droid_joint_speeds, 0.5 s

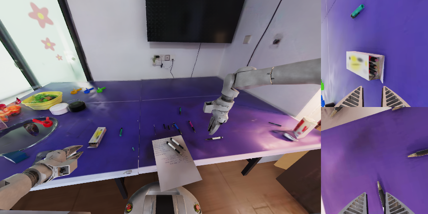R joints 38 -54 -128 -91 33 -32 59, 393 -299 96, 0 9 -100, 99 -11 0, 24. L joints 144 52 -36 -124 29 10 -5, 271 478 69, 85 3 -53, -53 -2 -85, 26. Base. Camera -113 27 610, 84 0 -55, 0 -100 1

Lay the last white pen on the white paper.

[-0.06, -0.03, -0.01, 0.35, -0.31, 0.58, 0.20, 0.80, 0.00, 0.00, 0.00, 0.00, 0.00, 0.00, 0.00, 0.77, 0.000, 0.000, 0.000]
